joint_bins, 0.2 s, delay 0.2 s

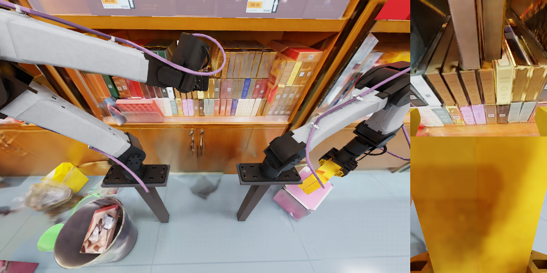R joints -76 137 78 -33 -2 -17, 92 -600 386, 2 4 -100, -86 -51 -4, 50. L joints -57 63 42 -9 -54 -21, 275 52 737, 96 1 -30, -1 -100 -7, 92. Camera -252 5 928, 73 -3 -69, -2 -100 1

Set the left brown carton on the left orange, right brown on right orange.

124 146 140 136 128 123 25 132 130 128 133 132 131 255
